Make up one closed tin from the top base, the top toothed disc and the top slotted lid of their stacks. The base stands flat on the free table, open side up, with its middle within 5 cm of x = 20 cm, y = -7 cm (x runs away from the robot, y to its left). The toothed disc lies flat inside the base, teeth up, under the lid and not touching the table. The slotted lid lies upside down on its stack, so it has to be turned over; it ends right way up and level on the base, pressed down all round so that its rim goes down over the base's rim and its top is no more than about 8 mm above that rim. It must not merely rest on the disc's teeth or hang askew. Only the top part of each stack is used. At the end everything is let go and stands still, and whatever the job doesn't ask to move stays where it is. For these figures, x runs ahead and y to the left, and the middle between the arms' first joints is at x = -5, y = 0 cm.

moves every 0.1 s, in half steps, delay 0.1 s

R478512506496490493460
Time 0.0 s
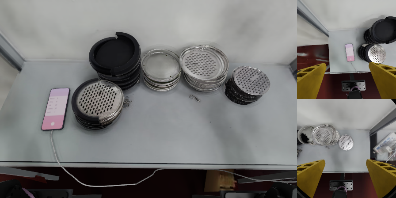C561 R590556311501587549600500499094 L414557311502588547600499496094

R458524511491478489460
R419548520482458481461
R397566526475446473482
R381580531472436468490
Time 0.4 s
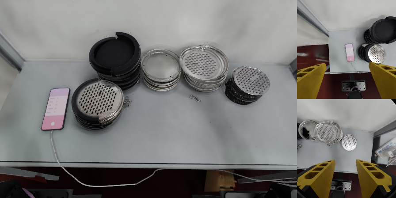C561 R581559313498589545599495514043 L414557311502588547600499496094

R381584531472434468500
R384582532474432469500
R385582533475430470500
R383578535477426474500
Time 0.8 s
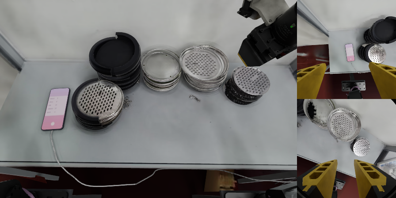C561 R559573318497596528585487552038 L414557311502588547600499496094

R380572537478424478500
R378568538480420482500
R377572536479418484500
R380576529477418488500
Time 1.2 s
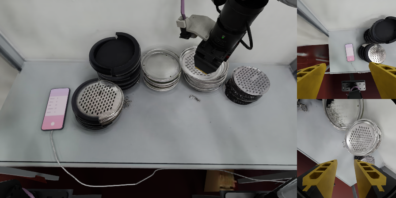C561 R542585325499599517561487578038 L414557311502588547600499496094

R384576525476418491500
R400568515477426493500
R413558505476434495500
R439542492478450494500
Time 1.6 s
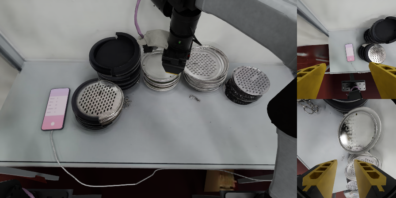C561 R520599335500600510521491597038 L414557311502588547600499496094

R459530485479462496500
R484518472481476495500
R496510470484484496500
R500506469485490498500
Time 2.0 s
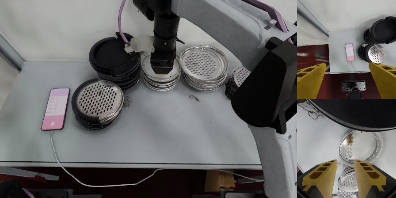C561 R513603337499600506503494600038 L414557311502588547600499496094

R500506472486494497500
R499506475487496498500
R499506475487496498500
R499506475487496498500
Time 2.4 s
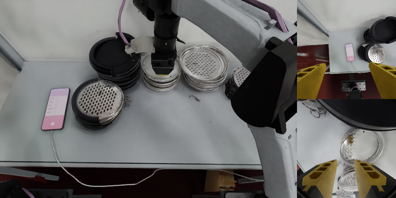C561 R513603336500600505501495600038 L414557311502588547600499496094

R500506477487498498500
R500506477487498498500
R500506477487498498500
R498506478489498497500
R498508478489498497500
R498508478489498497500
R498508478489498497500
R498508478489498497500
R510510478489480497500
R521514481489462497500
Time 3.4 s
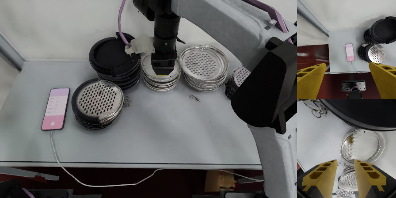C561 R513603336500600504500496600038 L414557311502588547600499496094

R536518486492442498500
R544510495496430500500
R541504503502434503500
R539508507504440502500
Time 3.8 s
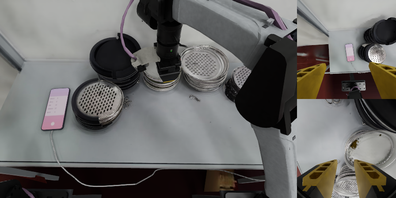C561 R517608333502600498475502597038 L414557311502588547600499496094

R526522505504458502500
R516534504504474502500
R510528506505486504500
R506518510508494505500
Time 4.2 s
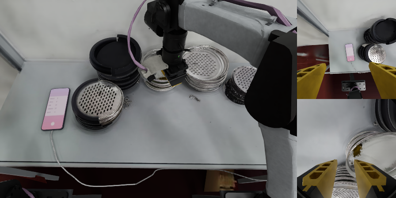C561 R520615333503600496456504590038 L414557311502588547600499496094

R504498511508498505500
R506488510508500505500
R509482507
R511482503
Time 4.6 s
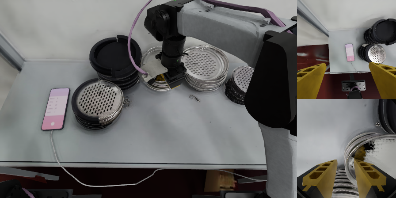C561 R520618334501600498454502589038 L414557311502588547600499496094

R512482500
R512482500
R512482500
R512482500
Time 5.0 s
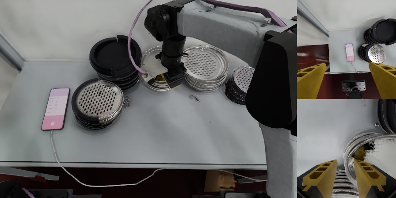C561 R520618334501600499454502589038 L414557311502588547600499496094

R512482500
R510482501
R507484500
R507484500
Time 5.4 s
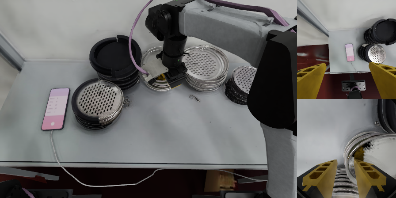C561 R520617334501600499454501589038 L414557311502588547600499496094

R507484500
R507484500
R507486500
R507486500
R507486500
R506488499
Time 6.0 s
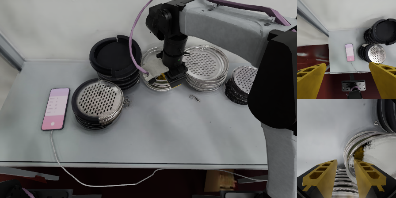C561 R520617334501600499454501589038 L414557311502588547600499496094

R506488499
R505490497
R505494497
R505496497
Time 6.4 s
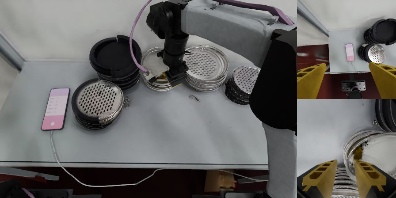C561 R521616335500600500454500589038 L414557311502588547600499496094

R504496495
R504496495
R503494498
R503494498
R503494498
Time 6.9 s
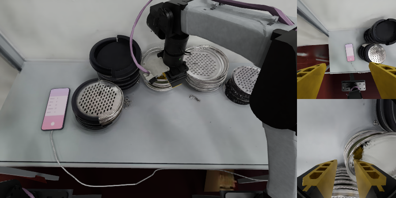C561 R521616334500600500454500589038 L414557311502588547600499496094

R503494498
R503494498
R503494498
R503494498500500500462
R503494498500500500462
R503496498499500498482
R499500494
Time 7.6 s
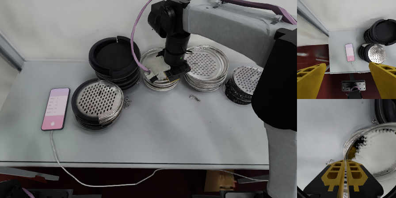C561 R521615335500600501455499589002 L414557311502588547600499496094

R498502492
R497502495
R499502494
R499502494
R499502494
R499502494
R499498491
R502494487
R504494484
R506494478
R505494481
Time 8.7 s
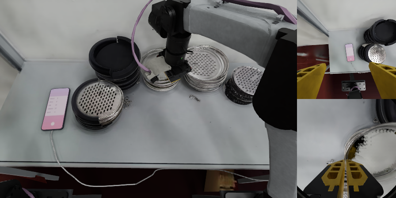C561 R522615334501600500455500589002 L414557311502588547600499496094

R500496488
R495496496
R495498496
R495498496
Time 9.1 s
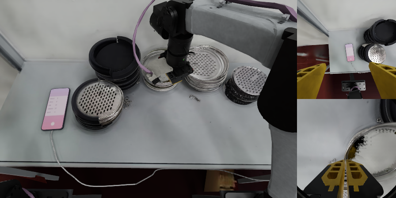C561 R523615332501600499455501589002 L414557311502588547600499496094

R495498496
R495496496
R493496497
R493496497
R493496497
R495496499
R493496497
R495496499
R498494480
R500492465
R502492441
R496492430
R489494423
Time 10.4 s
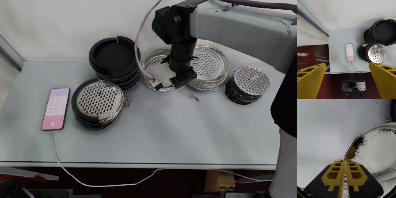C561 R525614325503600497454504589002 L414557311502588547600499496094

R486494422505502504498
R483496440506504506498
R483496440503504505498
R483498436501506506498
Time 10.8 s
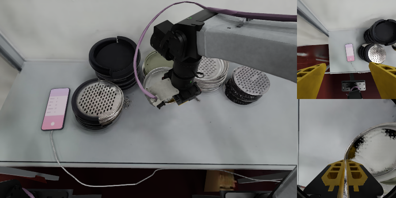C561 R525613312503600497453504588002 L414557311502588547600499496094

R484500426500504504498
R482506420499504505498
R482514420499506505498
R483516440499506505498
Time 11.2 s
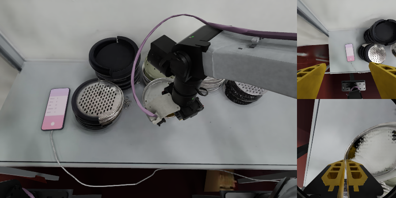C561 R525613299503600497452504588002 L414557311502588547600499496094

R485538463500506504498
R484552484503506505498
R485562490503506505498
R482556497503504505498
